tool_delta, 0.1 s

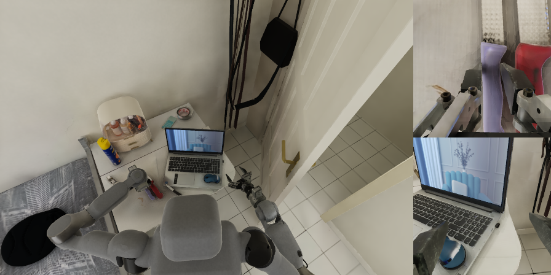R 152 1164 514, -45 33 83, 87 -3 48, 88. L -367 1318 467, -12 98 17, 81 0 58, 21. Camera 1335, 0 85 53, 100 0 0

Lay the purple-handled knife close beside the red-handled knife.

R496489505503499499500 L500500500500501499513
